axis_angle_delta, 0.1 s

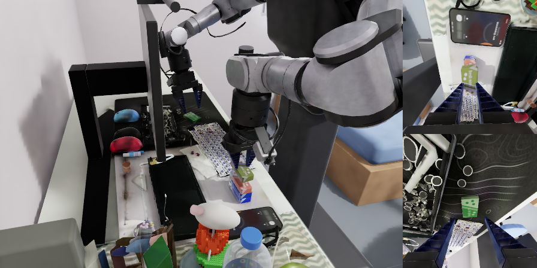R 261 -336 49, -13 25 -96, -89 -45 0, 71. L 229 138 92, -1 -2 -100, 100 6 -1, 30. Camera 500 722 574, -22 -83 -51, -97 25 1

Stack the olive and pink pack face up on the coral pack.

right position: 0.2 -0.2 -0.3; rotation: 0.20 -0.68 -0.71 0.1; gripper: 7.1
left position: 0.1 0.0 -0.1; rotation: 0.93 -0.33 0.19 1.1; gripper: 0.0
